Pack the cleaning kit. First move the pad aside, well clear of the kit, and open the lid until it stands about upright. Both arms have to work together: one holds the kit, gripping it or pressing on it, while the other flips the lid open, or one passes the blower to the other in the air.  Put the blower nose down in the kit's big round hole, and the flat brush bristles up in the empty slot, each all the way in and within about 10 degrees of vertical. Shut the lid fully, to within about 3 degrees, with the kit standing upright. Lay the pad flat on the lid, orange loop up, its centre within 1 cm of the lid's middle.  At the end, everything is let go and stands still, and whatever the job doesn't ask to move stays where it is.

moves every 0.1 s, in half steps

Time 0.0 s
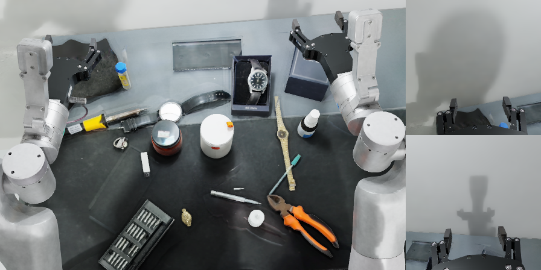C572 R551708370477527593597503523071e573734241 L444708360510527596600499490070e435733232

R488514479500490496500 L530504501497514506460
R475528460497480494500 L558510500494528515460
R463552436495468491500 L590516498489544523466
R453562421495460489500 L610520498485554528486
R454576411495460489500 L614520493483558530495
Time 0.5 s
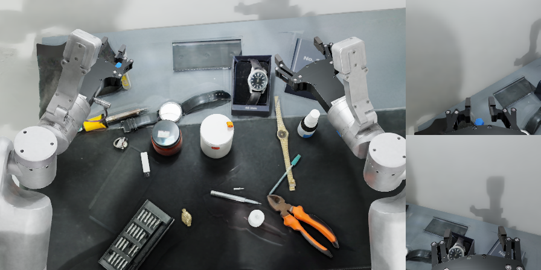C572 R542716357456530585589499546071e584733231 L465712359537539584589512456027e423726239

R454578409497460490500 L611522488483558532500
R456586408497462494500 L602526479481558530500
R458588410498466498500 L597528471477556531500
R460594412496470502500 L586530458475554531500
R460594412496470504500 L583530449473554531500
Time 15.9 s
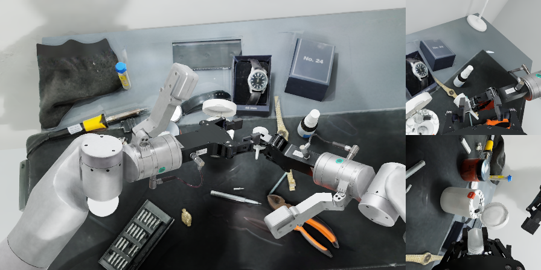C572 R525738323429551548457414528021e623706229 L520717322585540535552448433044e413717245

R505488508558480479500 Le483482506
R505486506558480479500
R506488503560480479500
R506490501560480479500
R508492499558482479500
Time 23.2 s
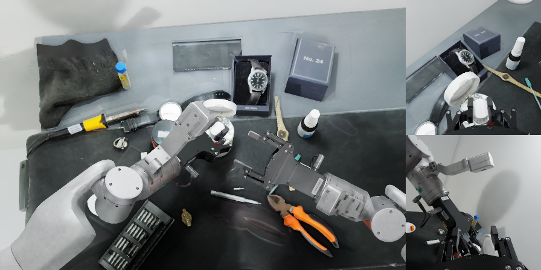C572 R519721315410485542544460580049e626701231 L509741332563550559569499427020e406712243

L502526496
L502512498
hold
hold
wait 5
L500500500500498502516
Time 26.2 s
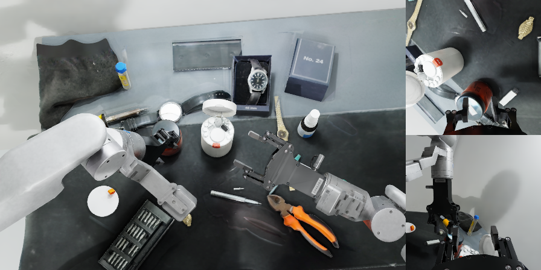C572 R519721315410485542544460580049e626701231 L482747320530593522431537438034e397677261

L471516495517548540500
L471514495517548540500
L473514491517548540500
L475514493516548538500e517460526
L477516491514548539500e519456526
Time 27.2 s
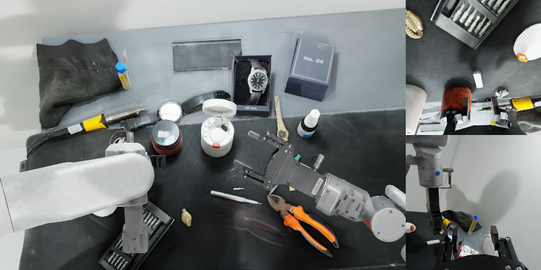C572 R519721315410485542544460580049e626701231 L471752318497594533400498495034e403667269

hold
L504498498
L504500498
hold
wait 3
L501524506500500500492
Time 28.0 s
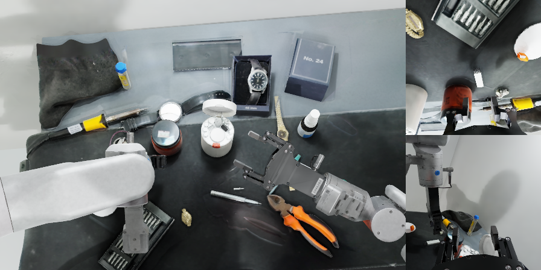C572 R519721315410485542544460580049e626701231 L471753319497594534400499495034e403666270

L499546510500498500492
L495556511498498500494
L495554511
L497546510e516504514
L497540508e516500514
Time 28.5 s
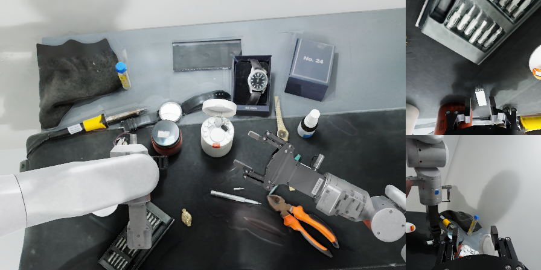C572 R519721315410485542544460580049e626701231 L471765321498594533400499495028e406670272

L497520508
L496506504
hold
hold
hold
R496490502494506503479 L498502500500498500472
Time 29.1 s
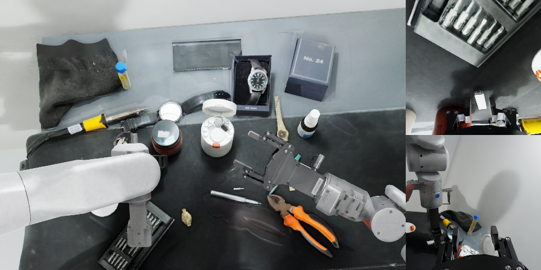C572 R519721315411485542545460580046e626701231 L471766322497594533400499494022e407670273

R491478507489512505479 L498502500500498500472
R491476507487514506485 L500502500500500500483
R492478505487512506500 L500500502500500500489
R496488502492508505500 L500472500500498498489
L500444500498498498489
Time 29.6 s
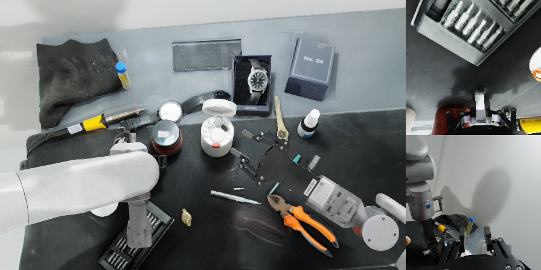C572 R517716316415485551553469579029e627700229 L470764322497595532400499493011e406669272

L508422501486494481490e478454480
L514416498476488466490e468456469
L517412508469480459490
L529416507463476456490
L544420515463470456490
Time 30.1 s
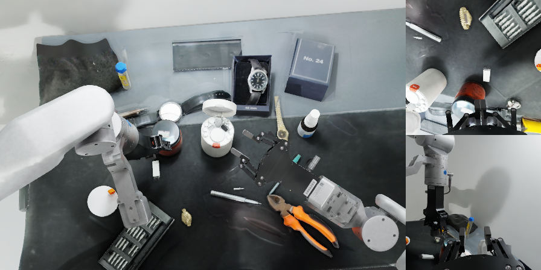C572 R517716316416485552554470579029e626700229 L477744319526596505407527474000e401661268

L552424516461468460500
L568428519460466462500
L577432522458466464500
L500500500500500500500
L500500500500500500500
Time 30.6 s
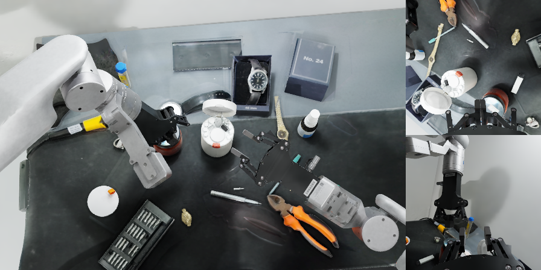C572 R517716316416485552554470579029e626700229 L487733322547588490422537450000e405661271

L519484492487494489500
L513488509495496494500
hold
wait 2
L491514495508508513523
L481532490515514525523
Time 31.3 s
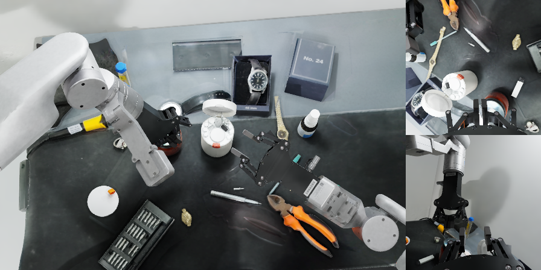C572 R517716316416485552554469579029e626700229 L488733321544589490420534451011e406661272

L474550481522524538519
L465560478527530545500
L467562473527532547500e526464517
L465562476527530547500e535464522
L470550481523524540500
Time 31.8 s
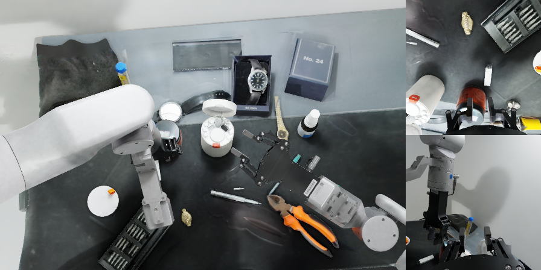C572 R517716316416485552554470579029e626700229 L479748317506600507403507478022e411655276

L478538482515518528500
L489520489508510515500
L497506492500504504500e511488505
Le506488501
hold
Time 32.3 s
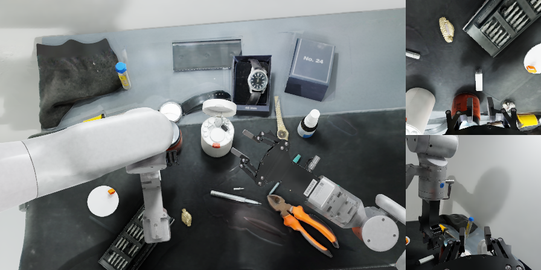C572 R517716316416485552554470579029e626700229 L477752315497599512401499484022e414654278

hold
hold
L498526502
L497552506
L494562505
L496558504500498502500
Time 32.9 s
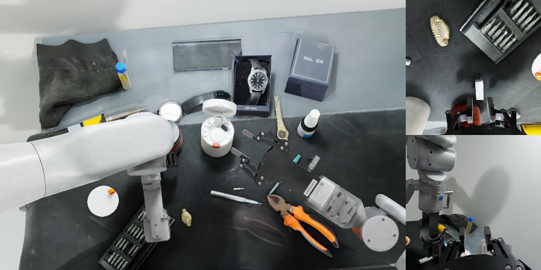C572 R517716316416485552554470579029e626700229 L477760317497599512401499485022e416657279

L498550502
L498542502
L498524502
L498508500
hold
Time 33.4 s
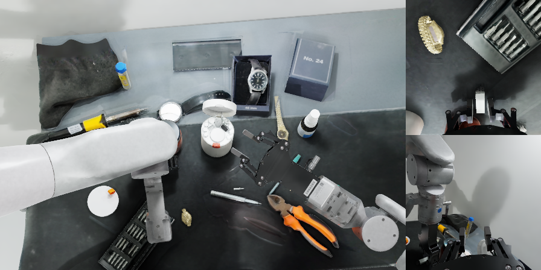C572 R517716316416485552554469579029e627700229 L476767317496599512401498484022e417661280

hold
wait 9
R508494499500498498500 L498504500500500500477
R514488496500494496500 L498504500500500500477
R510490497500496496500 L498504500500500500487
R504496498 L498504500500500500489
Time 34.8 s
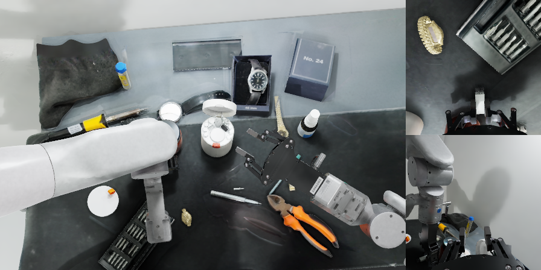C572 R519715316415487550552469580029e628697230 L476767317496599512401498484011e417661280

L500476500500500500489
L500448500500500498489
L521426508488490483490
L538422512477480470490
L549420523470474463490
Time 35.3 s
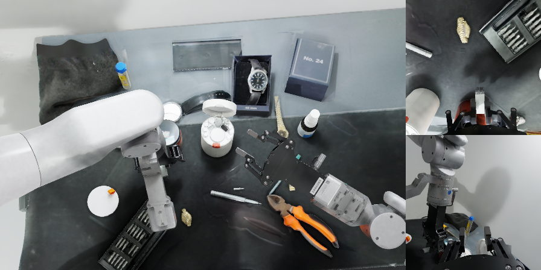C572 R519715316415487550552469580029e629696230 L482754317510599499404509475011e415657278

L555422524465472458490
L555424526465470456490
L553428522463468456490e507506505
L555426522463468458490e511506507
L553428522463470460490
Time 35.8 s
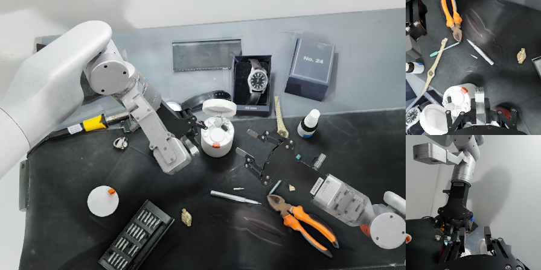C572 R519715316415487550552469580029e629696230 L497734321551582475424530443011e415659279

L554430518463472458490
L552434516463472458490
L542446513470478465490
L529460511479484474490e504508504
L517478506491492487490e504496502
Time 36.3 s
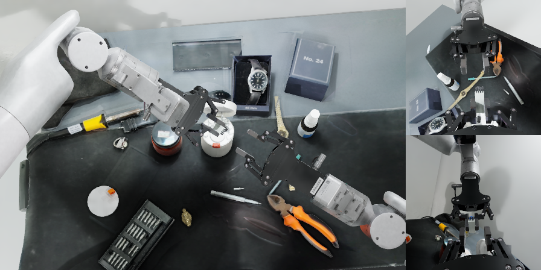C572 R519715316415487550552469580029e628697230 L508720324578554469447532421011e416665280

L502496504
hold
hold
R483498508
R466498516
R460492517
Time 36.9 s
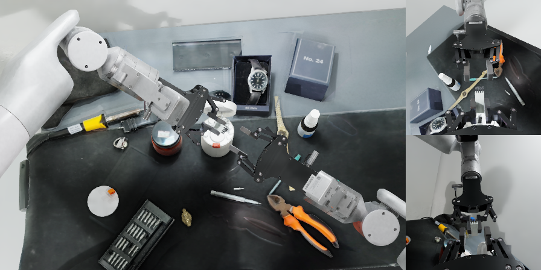C572 R515715318415488551552469580029e626700230 L508719324578554469447532421012e416665280

R466492518
R470492515
R472494515
R483494510
R492498503
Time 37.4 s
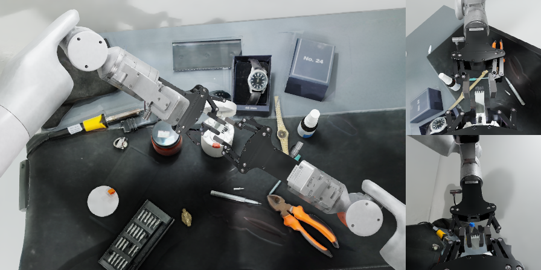C572 R509713321415487551552469580029e622707233 L508719324578554469447532421012e416664280

hold
hold
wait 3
R498500500502498500471
R496500502502498500471
R498498502500500500483
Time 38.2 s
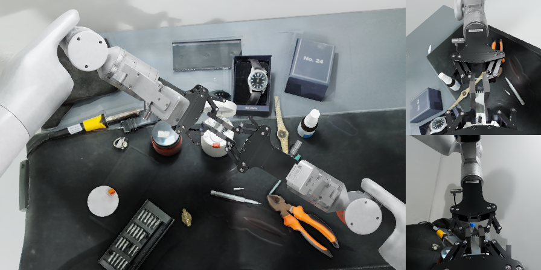C572 R509713321414487550551468580012e622707233 L508720324578554469447532421012e416664280

R498498500500500500489
R498498498500500500489
R500498498500500500489
L500500500498500500540
L500500500498500500540
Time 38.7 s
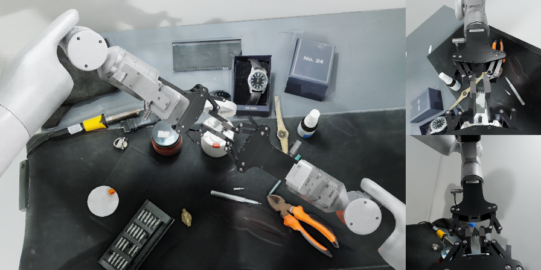C572 R508713321414487550552468580012e622707233 L508719324578554469447532421027e416664280

L498500500500500500540
L498500500500500500533
L475484509500500500519e496480498
L450468518500500500510e491472495
R502516504488510497490 L444482518498476498500
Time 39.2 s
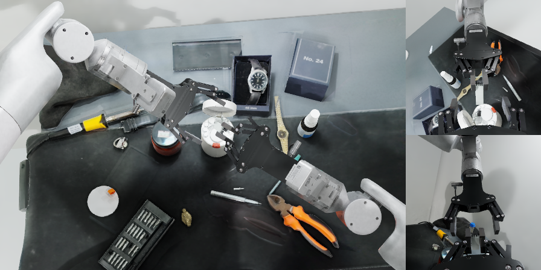C572 R508714322415488552553469579012e621707233 L502715326580553471450532419069e414662278

R505530506475518495490 L455502511495454492500
R506546501463528492490 L473530489491444489500
R508556503453536491490 L493544477490440485500
R506558499451538491490 L502554468488438485500
R504554500453536493490 L504556467486438485500
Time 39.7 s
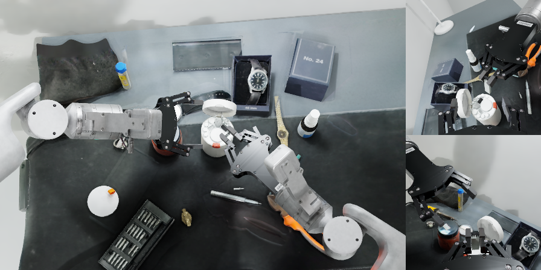C572 R511726324432515572571489570012e620709228 L499722326589543511497530405069e396663261

R500540500461528496490 L506554465486438483500e456546430
R498528500472522497490 L506556465488438483500e469554441
R496512500486512500490 L506554465488438483500
R492498499 L508554465486438483500
L508558465486438485500
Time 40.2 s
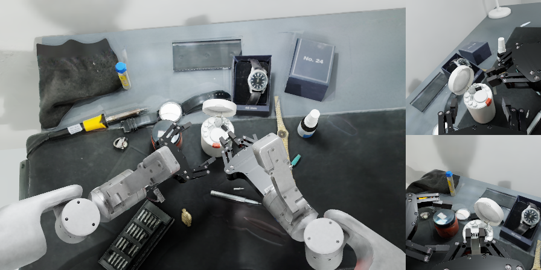C572 R512733323445533577581501558012e613717226 L499735322570533563561517423069e391677250

L512560462486440483500
L516560460486442483500
L516558462486442483500e564618517
L519544470490454485500e561606501
L513536476491466489500
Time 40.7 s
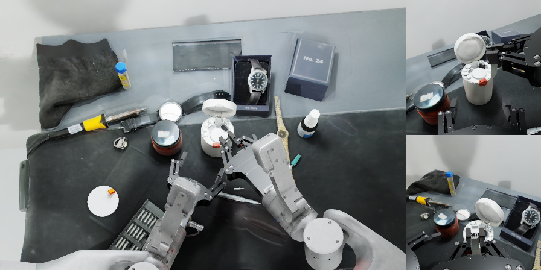C572 R511733323445533577581501558012e613717227 L501748315536533587592502461069e402700254

L507520489495482494500
L506506495
hold
hold
hold
L509510529
